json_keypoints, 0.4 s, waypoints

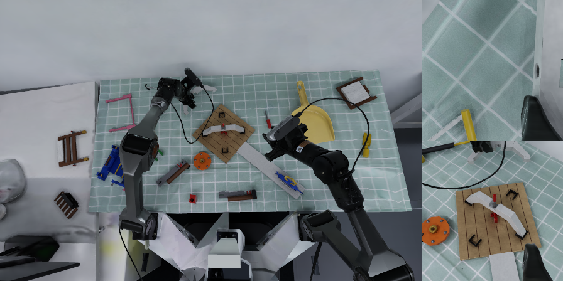R 260 -139 297, 57 50 -65, 65 -76 -1, 29. L 513 156 55, 31 -13 -94, -76 -64 -15, 24. Camera 0 -11 1062, 30 6 -95, 1 -100 -6
{"right": {"points": [191.6, -198.6, 375.4, 244.6, -120.3, 297.6, 276.3, -157.2, 297.2]}, "left": {"points": [476.7, 171.9, 168.5, 496.8, 142.0, 52.0, 529.9, 169.8, 58.8]}}

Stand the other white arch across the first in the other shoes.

{"right": {"points": [180.7, -221.9, 336.1, 232.9, -148.7, 251.6, 260.0, -199.0, 244.4]}, "left": {"points": [467.6, 136.9, 197.4, 531.5, 119.0, 96.9, 546.9, 126.1, 107.4]}}
